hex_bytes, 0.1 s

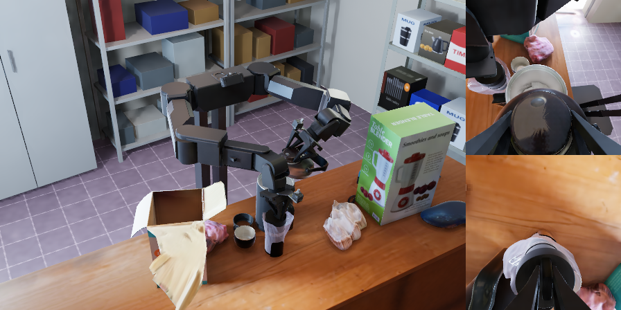R 153 1063 1207, 12 96 -25, -77 -7 -63, 13. L 203 938 1377, -70 68 -20, -38 -12 92, 59. Base. Camera 1235, 0 56 83, 100 0 0

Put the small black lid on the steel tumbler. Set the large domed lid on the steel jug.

7FF8087FC800800800B4281780B8007F182D80FD27800800800
